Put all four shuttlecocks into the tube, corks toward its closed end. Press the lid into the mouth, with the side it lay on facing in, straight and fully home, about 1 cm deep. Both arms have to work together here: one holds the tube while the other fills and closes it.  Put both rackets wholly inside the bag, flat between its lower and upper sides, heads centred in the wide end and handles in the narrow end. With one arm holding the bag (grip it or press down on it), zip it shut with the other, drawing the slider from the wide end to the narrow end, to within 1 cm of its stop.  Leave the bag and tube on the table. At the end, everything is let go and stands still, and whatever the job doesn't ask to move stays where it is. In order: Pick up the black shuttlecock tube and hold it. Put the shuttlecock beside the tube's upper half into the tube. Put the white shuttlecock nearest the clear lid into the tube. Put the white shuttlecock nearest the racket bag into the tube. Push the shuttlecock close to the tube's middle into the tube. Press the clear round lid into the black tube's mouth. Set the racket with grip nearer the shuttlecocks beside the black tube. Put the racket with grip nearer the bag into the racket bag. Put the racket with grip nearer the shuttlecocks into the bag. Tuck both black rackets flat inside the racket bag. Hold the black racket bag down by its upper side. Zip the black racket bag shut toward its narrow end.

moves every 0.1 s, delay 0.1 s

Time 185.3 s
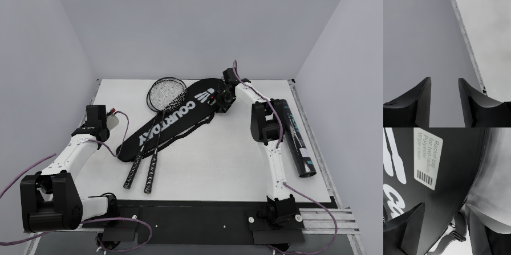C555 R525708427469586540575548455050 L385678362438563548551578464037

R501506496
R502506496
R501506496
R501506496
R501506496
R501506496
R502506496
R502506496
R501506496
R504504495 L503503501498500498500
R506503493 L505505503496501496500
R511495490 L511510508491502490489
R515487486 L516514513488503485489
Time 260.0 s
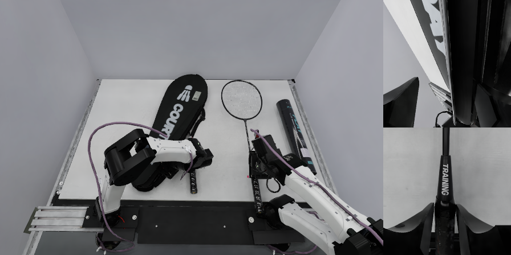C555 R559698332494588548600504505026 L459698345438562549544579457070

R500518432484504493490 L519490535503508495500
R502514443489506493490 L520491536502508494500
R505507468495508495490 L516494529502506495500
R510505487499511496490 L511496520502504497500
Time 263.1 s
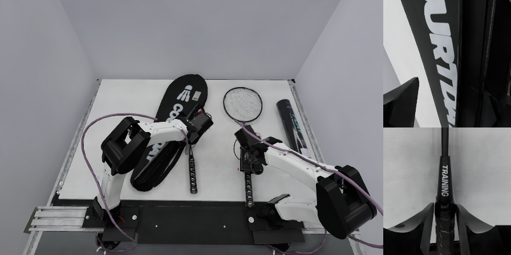C555 R556705341507594532600494494026 L474699384465562570558573464070

R486501533505495506490 L512495507505502489500
R486503529505496506490 L509497502503502492500
R487503526504496506490 L507498500501502493500
R488503522504496505490 L506497499501502494500
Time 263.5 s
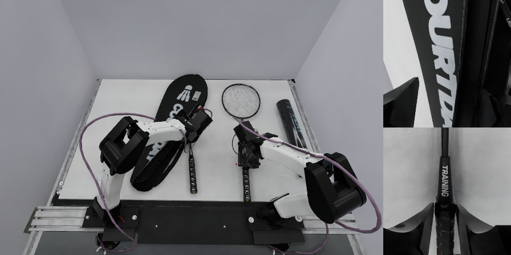C555 R555708346507594533600495495026 L475698386468561573562572468070

R488503518504496505490 L506497499500502494500
R489500515504496505490 L505497499500502495500
R490500513503496505490 L504498500500501496500
R490500513503496505519
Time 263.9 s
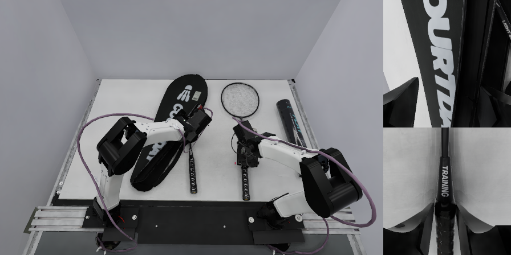C555 R555709347506594533600495495026 L477697386472562573564569467070

R490500513503496505519 L500502499
R490500513503497505518 L499502499
R490499511503497505500 L498502499
R491498510503497505500
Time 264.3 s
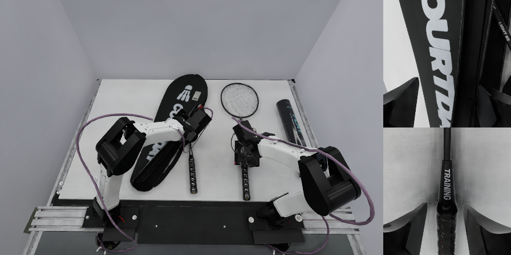C555 R554710348505594534600496496044 L477697386473562573565568466070

R492498509503497504500
R494498507502498503500
R496499503
R498500501
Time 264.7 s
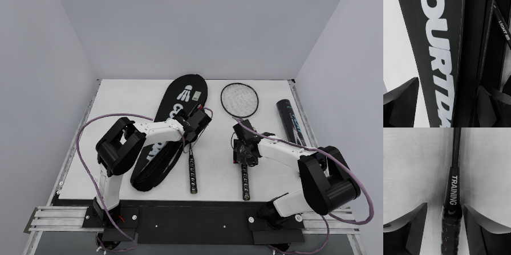C555 R552710350502593536600499498044 L477698386473562573565568466070

R499501498
R499503495500499500500
R500504494
R500506491
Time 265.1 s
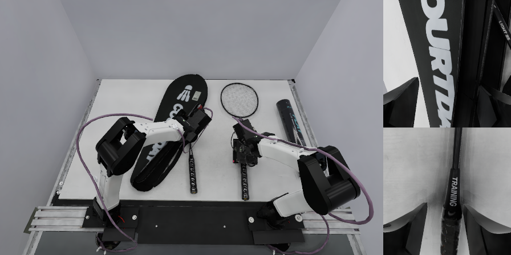C555 R552710350501593537600500499044 L477698386473562573565568466070

R501507489
R501506490
R501504491
R500504491
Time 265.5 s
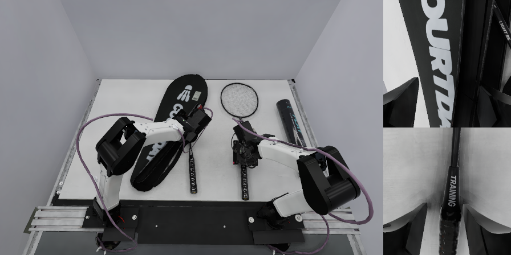C555 R552711349501593536600500499044 L477698386473562573565568466070

R500504492
R500504492
R500504492
R500504492
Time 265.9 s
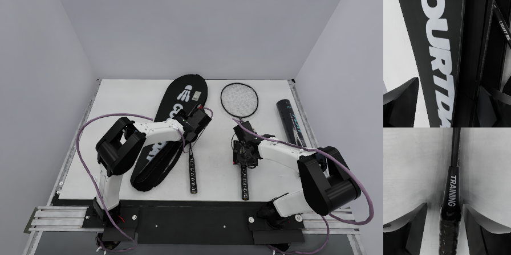C555 R552711349500593537600500499044 L477698386473562573565568466070

R500504492
R500503492
R501503492
R501504492497500499500
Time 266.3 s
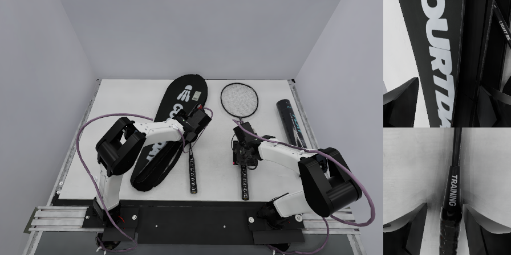C555 R552711349500592538600500499044 L477698386473562573565568466070

R501504492497500499500
R501504492496500499500
R501503492496500499500
R502504492496500500500
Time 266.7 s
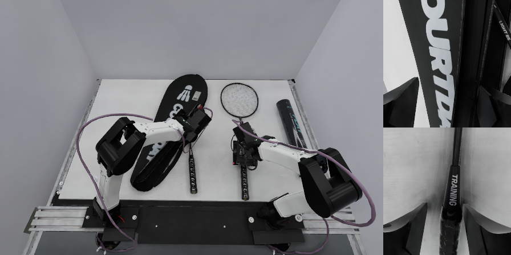C555 R552711349501592539600500499044 L477698386473562573565568466070

R502504492496500500500
R502502492496500500500
R502500493496501500500
R504498491496502500500
R505495489496502500500
R505496486496502499500
R506496486497502499500
R505496488
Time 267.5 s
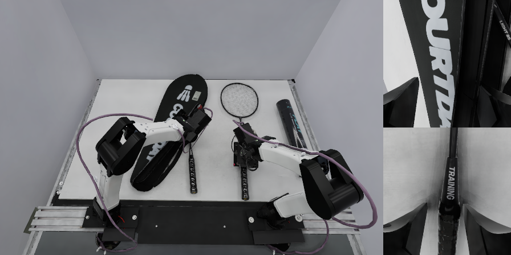C555 R553711346501593536600500498044 L477697386473562573565568466070

R504497491
R504498492
R503499495
R503500497
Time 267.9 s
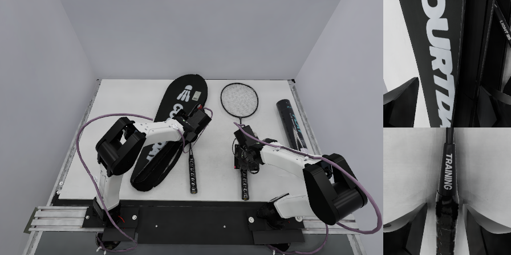C555 R553711344501593536600500497044 L477697386473562573565568466070

R503500498
R503500498
R503500498
R503500498
R503500498
R503500498
R503500498
R503500498
R503500498
R503500498
R503500499
R502500499
R502500500
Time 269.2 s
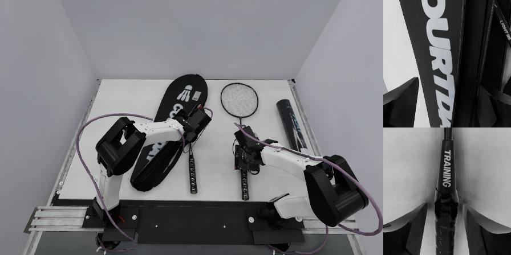C555 R553711343501593535600500497044 L477697386473562573565568466070

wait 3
R501500501501500500460
R501499501501500500460
R501500501500500500470
R501500500500500500475
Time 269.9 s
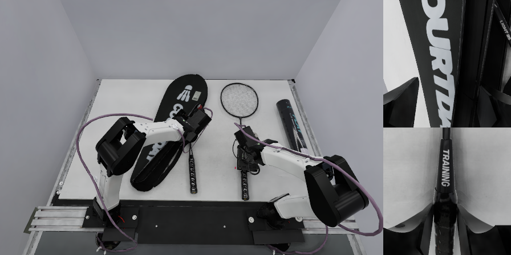C555 R553711343502594535600500496026 L477697386473562573565568466070

R500500500500499500475
R500500500500499500475
R500497499
R500495499
R499488497
R497482497
R496475498502500502490
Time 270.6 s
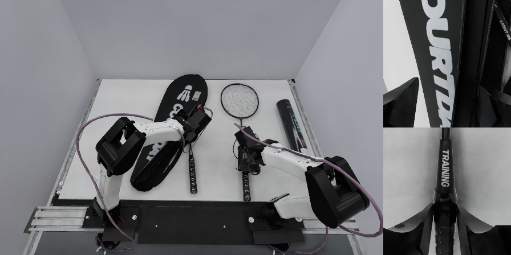C555 R555710341504594533600497497026 L477697386473562573565568466070

R494471500503500503490
R489471497504500504490
R485472494505500504490
R480477486506500505490
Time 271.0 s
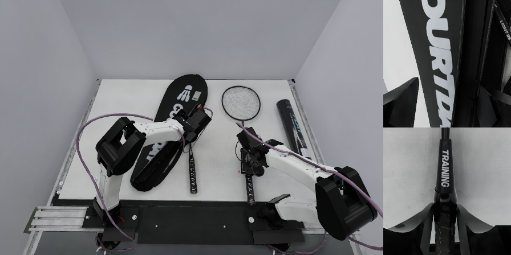C555 R556706336505595530600496498026 L477697386473562573565568466070

R478480480507502505490
R477485474507504505490
R480490468506505504490
R483494464504507503490
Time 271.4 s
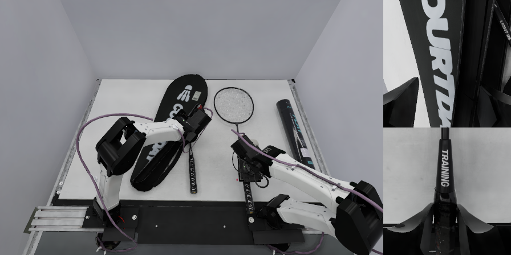C555 R551702326501594533600497504026 L477697386473562573565568466070

R484495464504508503490
R484494465504510503490
R484495465505511504490
R484495466505511504490
